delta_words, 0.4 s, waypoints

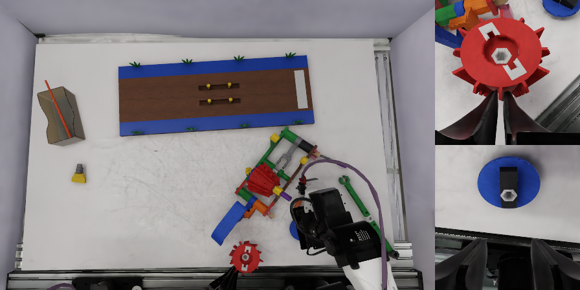R 253 750 -139, 0 100 0, 98 0 21, 39. L 50 727 -226, 63 26 73, 75 5 -66, 3. Camera 841, 1 99 13, 100 -1 0

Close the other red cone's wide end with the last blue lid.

R right 0 tipaway 0 open 1 L right 8 up 14 near 4 tipnear 1 tipright 3 close 3
